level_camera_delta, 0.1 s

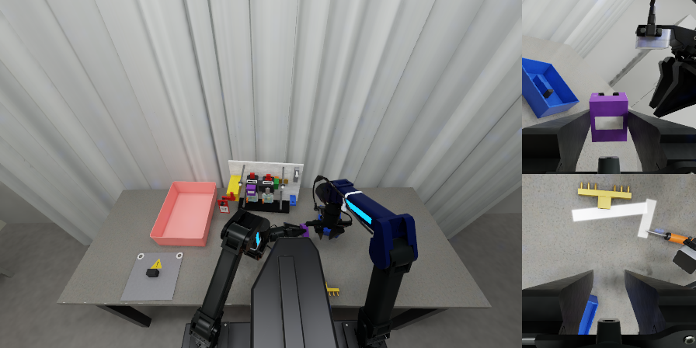R 242 790 415, -3 98 -20, -100 -3 -2, 35. L 163 829 474, 98 3 19, 15 -70 -70, 40. Camera 996, -1 72 70, 100 1 0

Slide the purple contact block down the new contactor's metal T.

R500500500500500500501 L489490514480487494460
